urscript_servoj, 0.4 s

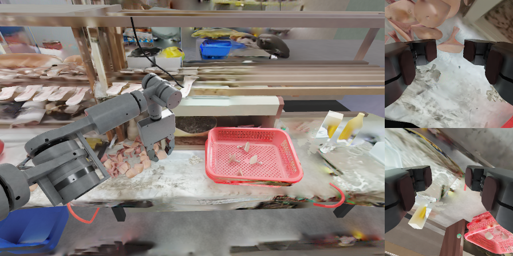R joints 155 -28 81 94 67 -127 -25, 420 -773 220, 37 -2 -93, -50 84 -21, 74. L joints -158 -109 144 -34 -32 86 -80, 727 157 21, 21 5 -98, 56 -83 8, 49. Torso joints 169. Base. Camera 56 3 701, 80 0 -60, 0 -100 1
servoj([2.7137, -0.4871, 1.4091, 1.6457, 1.1671, -2.2180, -0.4429]) # right
rq_move(69) # right
servoj([-2.7525, -1.9111, 2.5057, -0.5852, -0.5552, 1.5072, -1.4037]) # left
rq_move(133) # left
set_torso([0.169])
set_base([0.000, 0.000, 0.0000])

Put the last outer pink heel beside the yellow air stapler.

rq_move(70) # right
servoj([-2.7311, -1.8984, 2.5165, -0.6660, -0.5534, 1.5525, -1.4426]) # left
rq_move(137) # left
set_base([0.000, 0.000, -0.0006])
